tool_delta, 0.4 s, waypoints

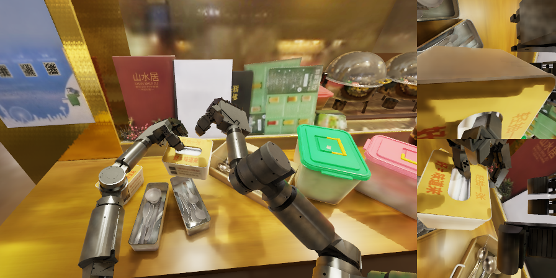R -4 329 539, -66 69 30, -47 -7 -88, 70, tips -60 -53 145, -78 -132 144, -55 -153 142, -6 -90 64. L -104 428 565, 69 72 -8, -10 21 97, 44, tips -56 83 127, -66 138 125, -38 152 127, -11 105 32. Base. Camera 707, 0 58 81, 100 0 0

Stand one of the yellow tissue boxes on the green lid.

R500500500500500500502t500500500r500500500 L500500500500500500466t500500501i500499500m500500500r500500500 B501480505
